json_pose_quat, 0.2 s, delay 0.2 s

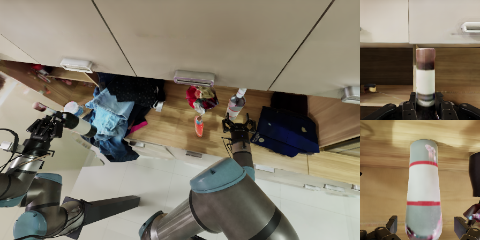R 665 -442 162, 97 13 -21, -14 99 0, 87. L 431 282 389, 100 4 -3, 4 -100 0, 33. Camera 306 -318 876, 35 19 -92, 22 -97 -12
{"right": {"position": [0.665, -0.442, 0.162], "rotation": [0.627, -0.052, 0.776, 0.043], "gripper": 0.087}, "left": {"position": [0.431, 0.282, 0.389], "rotation": [0.014, -0.719, -0.016, -0.694], "gripper": 0.033}}

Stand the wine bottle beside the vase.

{"right": {"gripper": 0.088}, "left": {"position": [0.445, 0.249, 0.395], "rotation": [0.000, -0.722, 0.001, -0.692], "gripper": 0.008}}
